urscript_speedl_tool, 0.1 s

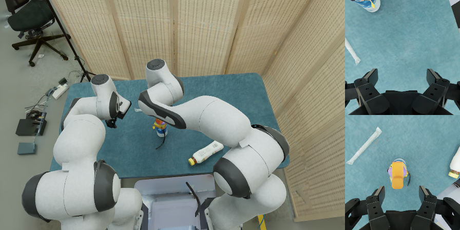R -65 912 554, 0 100 0, 78 -1 -62, 60. L -287 970 533, 0 100 0, -39 0 -92, 82. Camera 1204, -1 87 50, 100 1 0

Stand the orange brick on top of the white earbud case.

speedl(in_tool([-0.005, 0.026, -0.023, 0.00, 0.00, 0.00]), a=5) # right
rq_move(74) # right
speedl(in_tool([0.000, 0.000, 0.000, 0.00, 0.00, 0.00]), a=5) # left
rq_move(9) # left
